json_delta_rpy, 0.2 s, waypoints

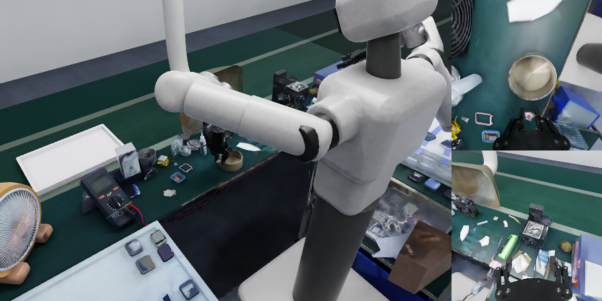R 359 -435 278, 76 30 -58, 37 -93 0, 70. L 403 151 63, 0 -2 -100, -96 -29 1, 20. Camera -321 717 847, 60 -49 -63, -63 -77 0

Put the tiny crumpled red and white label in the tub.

{"left": {"position": {"x": 6.8, "y": -33.1, "z": -2.0}, "rotation": {"roll": 1.0, "pitch": -0.2, "yaw": -14.3}, "grip": 0.10}}
